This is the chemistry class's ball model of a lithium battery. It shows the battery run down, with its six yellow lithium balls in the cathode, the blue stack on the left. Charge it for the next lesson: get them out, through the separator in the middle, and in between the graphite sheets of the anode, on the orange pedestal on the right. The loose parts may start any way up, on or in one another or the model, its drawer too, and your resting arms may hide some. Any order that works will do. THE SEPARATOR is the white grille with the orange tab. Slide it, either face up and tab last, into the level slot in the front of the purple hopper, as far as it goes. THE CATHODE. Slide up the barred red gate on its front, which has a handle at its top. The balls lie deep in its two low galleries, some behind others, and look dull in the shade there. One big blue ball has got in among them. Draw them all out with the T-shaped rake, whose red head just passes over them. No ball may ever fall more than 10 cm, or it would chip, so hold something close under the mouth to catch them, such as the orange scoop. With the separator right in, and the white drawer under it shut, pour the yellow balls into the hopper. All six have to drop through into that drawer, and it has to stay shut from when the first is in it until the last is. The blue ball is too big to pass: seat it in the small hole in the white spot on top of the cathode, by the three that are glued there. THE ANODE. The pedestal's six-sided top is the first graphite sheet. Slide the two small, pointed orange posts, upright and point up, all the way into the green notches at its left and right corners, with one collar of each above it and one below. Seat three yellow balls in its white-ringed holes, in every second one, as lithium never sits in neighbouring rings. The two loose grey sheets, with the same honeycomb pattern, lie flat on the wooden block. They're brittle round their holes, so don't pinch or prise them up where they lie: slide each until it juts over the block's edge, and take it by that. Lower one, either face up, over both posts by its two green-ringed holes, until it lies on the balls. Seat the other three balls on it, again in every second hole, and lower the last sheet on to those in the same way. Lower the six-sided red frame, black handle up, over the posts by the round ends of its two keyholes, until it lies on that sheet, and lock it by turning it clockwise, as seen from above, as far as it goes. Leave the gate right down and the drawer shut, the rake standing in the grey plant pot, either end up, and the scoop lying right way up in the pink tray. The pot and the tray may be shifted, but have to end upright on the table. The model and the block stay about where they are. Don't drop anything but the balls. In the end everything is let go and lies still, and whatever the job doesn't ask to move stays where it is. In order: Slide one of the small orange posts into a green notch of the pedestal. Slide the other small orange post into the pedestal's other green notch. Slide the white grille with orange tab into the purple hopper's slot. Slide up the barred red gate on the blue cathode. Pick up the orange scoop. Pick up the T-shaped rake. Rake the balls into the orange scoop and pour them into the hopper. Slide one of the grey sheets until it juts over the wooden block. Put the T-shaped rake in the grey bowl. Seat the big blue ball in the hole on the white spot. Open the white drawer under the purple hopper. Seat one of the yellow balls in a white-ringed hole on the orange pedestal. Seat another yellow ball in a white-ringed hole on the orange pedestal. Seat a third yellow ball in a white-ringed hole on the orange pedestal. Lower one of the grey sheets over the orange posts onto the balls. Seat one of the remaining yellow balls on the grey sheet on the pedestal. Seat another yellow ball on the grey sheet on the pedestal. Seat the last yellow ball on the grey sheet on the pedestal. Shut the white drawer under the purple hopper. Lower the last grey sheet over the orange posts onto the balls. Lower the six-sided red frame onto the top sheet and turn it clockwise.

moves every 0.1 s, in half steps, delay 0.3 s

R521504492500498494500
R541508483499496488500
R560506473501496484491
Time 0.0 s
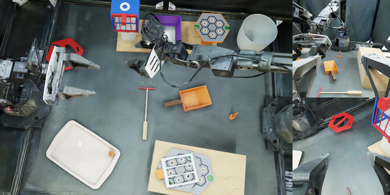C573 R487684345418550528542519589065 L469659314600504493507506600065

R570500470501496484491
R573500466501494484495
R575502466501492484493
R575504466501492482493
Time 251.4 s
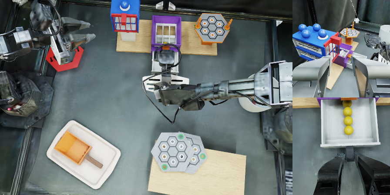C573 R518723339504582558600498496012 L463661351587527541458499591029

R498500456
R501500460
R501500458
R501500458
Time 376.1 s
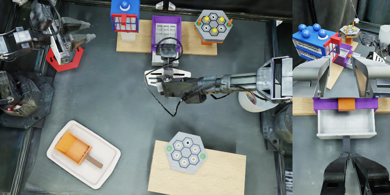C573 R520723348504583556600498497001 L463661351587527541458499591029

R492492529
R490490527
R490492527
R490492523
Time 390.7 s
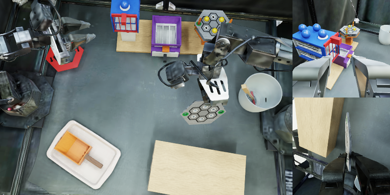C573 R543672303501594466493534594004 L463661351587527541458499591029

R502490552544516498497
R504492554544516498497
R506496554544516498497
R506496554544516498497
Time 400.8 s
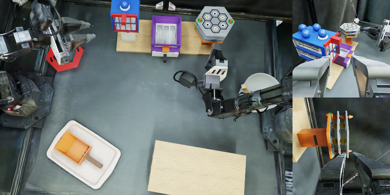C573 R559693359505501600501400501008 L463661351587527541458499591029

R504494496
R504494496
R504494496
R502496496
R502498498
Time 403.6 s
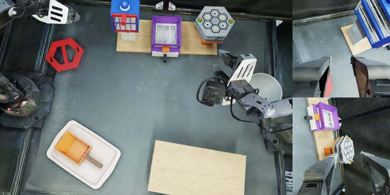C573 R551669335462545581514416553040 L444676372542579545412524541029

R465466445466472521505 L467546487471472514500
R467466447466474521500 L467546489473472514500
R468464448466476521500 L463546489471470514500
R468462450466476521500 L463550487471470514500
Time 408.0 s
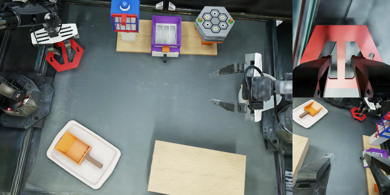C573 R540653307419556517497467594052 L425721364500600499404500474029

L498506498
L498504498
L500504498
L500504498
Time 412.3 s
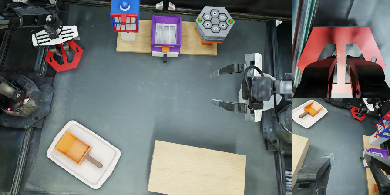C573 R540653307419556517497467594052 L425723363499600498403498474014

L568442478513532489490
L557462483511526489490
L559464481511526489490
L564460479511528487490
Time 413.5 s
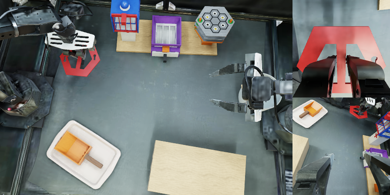C573 R540653307419556517497467594052 L447704351511599506402510515014

L560464475519514458490
L552470478517512458490
L550468478516512456490
L550468476514512455490
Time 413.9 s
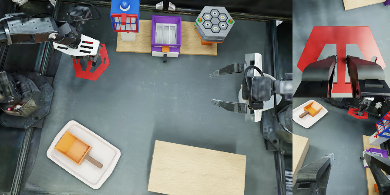C573 R540653307419556517497467594052 L459698346535593515409529530014

L554466473512512455490
L556466471510512455490
L560466469508512455490
L559464467508512453490
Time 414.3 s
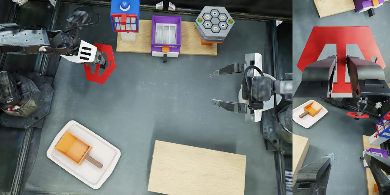C573 R540653307419556517497467594052 L466695343555582519419545539014

L561462467506512453490
L565460464506514453490
L567462464502514454490
L567462460498514454490
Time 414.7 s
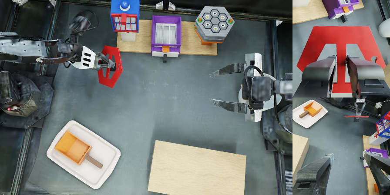C573 R540653307419556517497467594052 L475690338575563519436562546014

L569460458498516454490
L569460458496516456490
L569458458494516454490
L569458458494516454490
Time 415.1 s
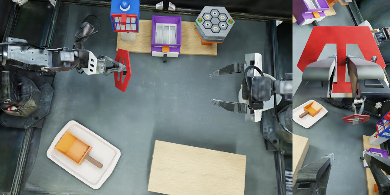C573 R540653307419556517497467594052 L488684332592538513461577550013

L569452458492516452490
L571448460490516453490
L567448462490518453490
L565446462490518453490
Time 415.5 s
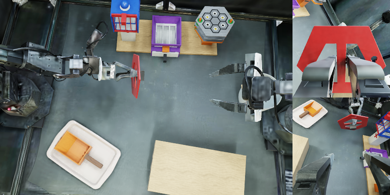C573 R540653307419556517497467594052 L497681327598518505482585550013

L561448463488516453490
L559448461488518453490
L553452463488518453490
L550454468488516451490
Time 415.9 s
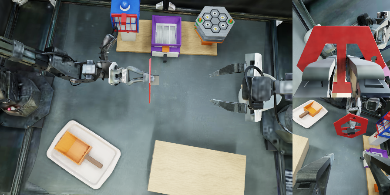C573 R540653307419556517497467594052 L508676322600493496508589545013

L544454470488516451490
L542454468490518451490
L538454473493514460490
L534456477494510470490
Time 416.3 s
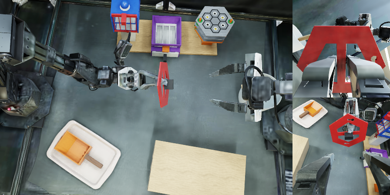C573 R540653307419556517497467594052 L517671317594468488534587537013

L529458482496508478490
L517466487497504484490
L523460488497502490490
L535452483499502492490
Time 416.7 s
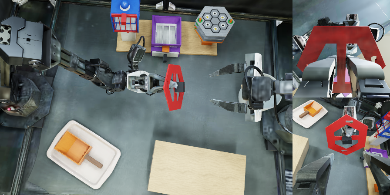C573 R540653307419556517497467594052 L524667313585451484552580530013

L529456488499502492490
L513464491499502492490
L504470496499500492490
L502474496500500494490
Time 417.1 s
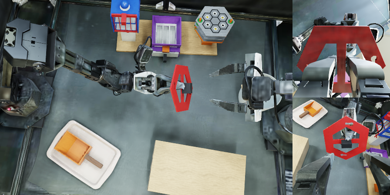C573 R540653307419556517497467594052 L529664312584448483554579529013

L501474494500502494490
L501474494500502494490
L500476494500502494490
L498480496
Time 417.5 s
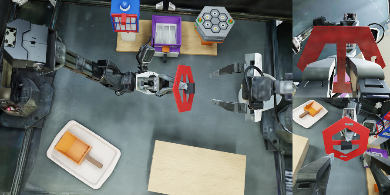C573 R540653307419556517497467594052 L530664312584448483555578529013

L498484498
L498486498
L498488500
L498494500
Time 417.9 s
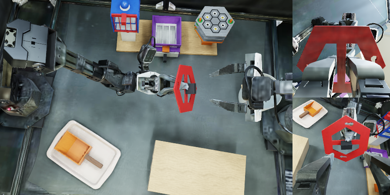C573 R540653307419556517497467594052 L530662311583447483556578529013

hold
hold
hold
R486510503
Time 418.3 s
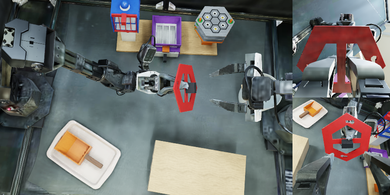C573 R540653307419556517497467594052 L530661311582446483557577529013

R475520508
R467530511
R467534515
R471534512
R485526509
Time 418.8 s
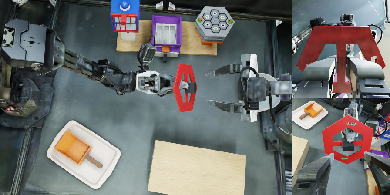C573 R537654307418555517497467594052 L530661311582446483557577529013

R489522507
R490520505
R491520507
R491518507500500500500
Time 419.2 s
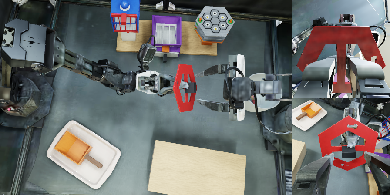C573 R532658309418555517497467594052 L530661311582446483557577529013

R493518507
R491516507
R490518505
R494514504
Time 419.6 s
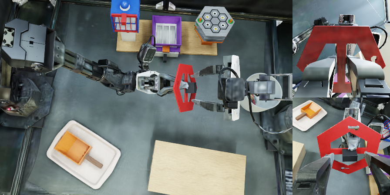C573 R529660309418555516497467594052 L530661311582446483557577529013

R498508504
R502506506
R502502504
R504506504
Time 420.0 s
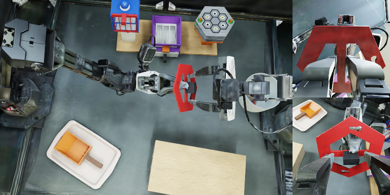C573 R528662309418555516496467594052 L530661311582446483557577529013

R504504504
R502504504
R502504502498500498466
R502502500498500500466
R502502500500500500479
R500500500500500500491
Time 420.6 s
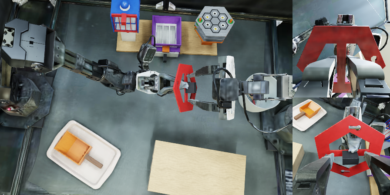C573 R528662310418555516497467594040 L530661311582446483557577529013

R502500500500500500491
R502500500500500500491
hold
hold
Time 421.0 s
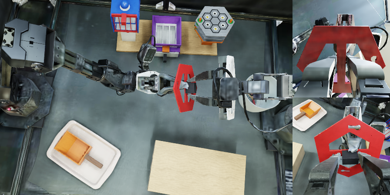C573 R528662310418555516497467594028 L530661311582446482557577529013

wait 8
L500500500500498500521
L500500498498500500521
L500502498500500500516
R496496498
R496498502
R496498500
R496496500
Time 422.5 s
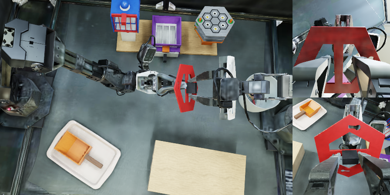C573 R529663310419556516497467594028 L530660311582445483557577528033

L486512503
R498496498 L473522508
L461530511
L461532509
L467530517
L473528518
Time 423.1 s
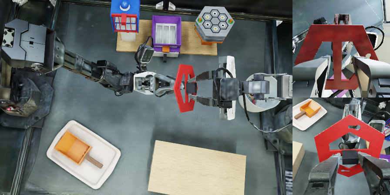C573 R528663310418556516497468595028 L527661311581445482558576528033

L479530516
L483528515
L485528513
L485530515500496506500
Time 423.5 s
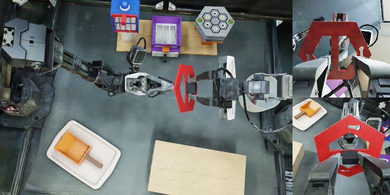C573 R528663310418556516497467594028 L521664311581444482559576528033

L485532515500496506500
L487532513500498506500
L493530515500498506500
L497528512500498506500
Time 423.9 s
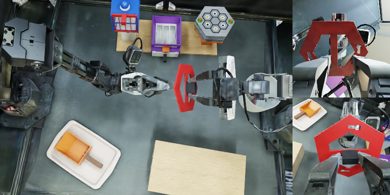C573 R528663310418555516497467594028 L519665312580443482560575528033

L499526514501496508500
L499526510501498508500
L499526508501498508500
L499522510500496506500
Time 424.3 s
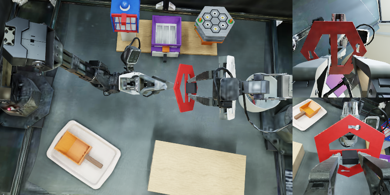C573 R528663310418555516497467594028 L518666312580443482560575528033

L501518508
L500514506
L500508504
hold
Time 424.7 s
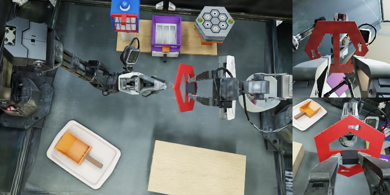C573 R528663310418555516497467594028 L518668313582445482558576528033

hold
hold
hold
R508504521499500492490 L484494499508498503500
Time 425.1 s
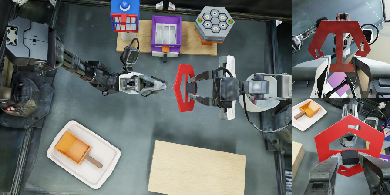C573 R528663310418555516497467594028 L518669313582446483557577529033

R517506541497498482490 L466486501518494504500
R527510564494500474490 L456474502524492504500
R532512574490502473490 L452468502524492504500
R532512570490502473490 L454468500522492504500
R532510568490502473490 L453470496522494504500
R532510570492500473490 L455472496524494504500
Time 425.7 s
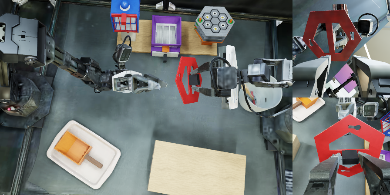C573 R532664320426566515491469595028 L511668314586452481552575541033

R532510568492498473490 L456474498524492504500
R534512571492500471490 L456476502523492506500
R534510573492500471490 L454474498523492506500
R534508571492498473490 L454476500525492506500
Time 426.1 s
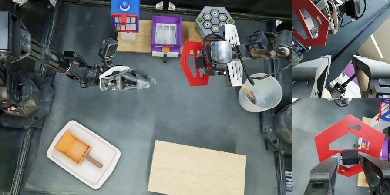C573 R537666331437577513488474596028 L505664314588457479547571553033

R534510571492498471490 L454478502525492506500
R534508573492498471490 L456478502525492506500
R534508571494498470490 L456482500523492506500
R536508573494498472490 L462484499521494506500
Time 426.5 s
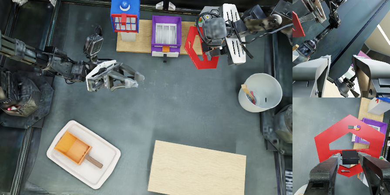C573 R544668346454588509483481597028 L496660314591465477541563566033

R536508571494496470490 L466486501519492506500
R536508571494496470490 L468488501516494505500
R538506573494498470490 L480494502510496503500
R538506573494498470490 L494498500
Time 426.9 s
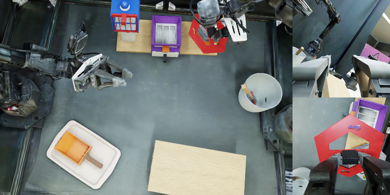C573 R548669357469595506480487597028 L489658314593471477536556575033

R538506571494498472490
R536512565494496472490
R531514558496498476490
R523512538497498484490
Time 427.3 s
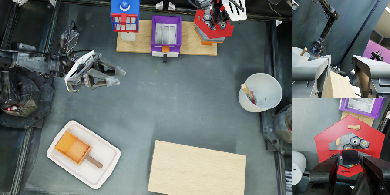C573 R555672372489599502478496598028 L486656314594474478533552579033

R514518519499498492490
R508522505
R506526501
R508522495
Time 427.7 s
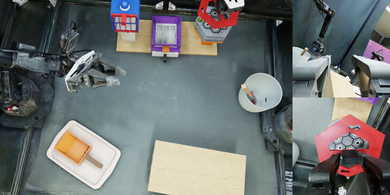C573 R558675381500600500478500598028 L486656314594474478533552579033

R507518493
R508518495
R508518495
R507518493
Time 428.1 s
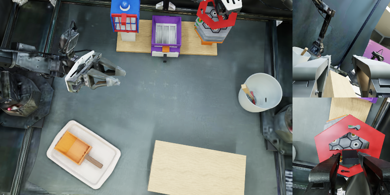C573 R558679382500600501478499598028 L486657314594474478533552579033

R507518491
R509518491
R507510493
R507504493
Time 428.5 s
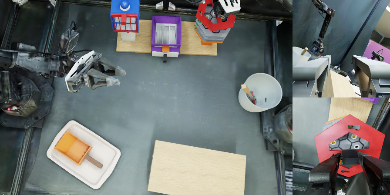C573 R558682382500600501478499598028 L486657314594474478533552579033

R507502493
R507500493
R507502491
R507502493
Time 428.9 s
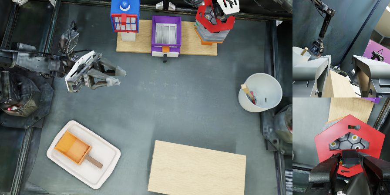C573 R558683382500600501478499598028 L486657314594474478533552579033

R506498496
R506496496
R504496498
R500494498
R500492500
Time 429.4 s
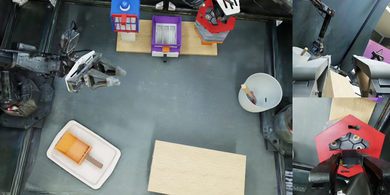C573 R559684381501600500477500597028 L486656314594474478533552579033

R498496498
R500496500
hold
hold
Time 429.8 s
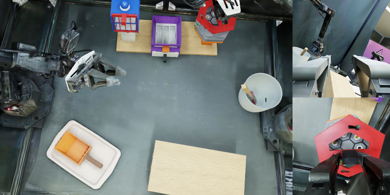C573 R559684381501600500477500597028 L486656314594474478533552579033

hold
R500504500
R500510500
R500514498
R500514500500500498490
R500510500
R500506502
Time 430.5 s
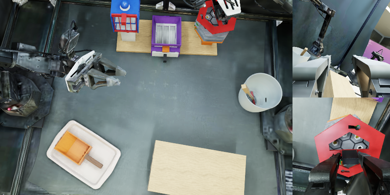C573 R559685381501600500477500597028 L486656314594474478533552579033

R500508500
R500506500
R500506502
R498506500
R500506500
R500506500
R498506500
R500506500
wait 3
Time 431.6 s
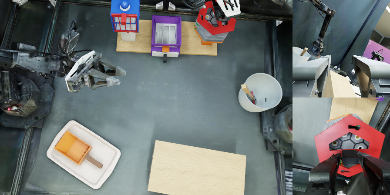C573 R560685381501600500477500597028 L486656314594474478533552579033

hold
R498506498
R500512498
R500518500
R498518500
R500512500
